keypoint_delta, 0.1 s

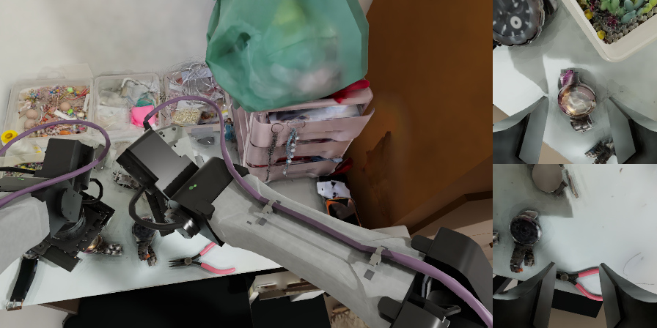R -63 581 215, -21 87 44, 91 1 42, 48. L -242 650 180, -30 94 15, 44 0 90, 66. Camera 673, 7 88 47, 100 -8 0

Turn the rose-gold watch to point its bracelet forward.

R500500500504500502496500498 L499503499498500495503499503
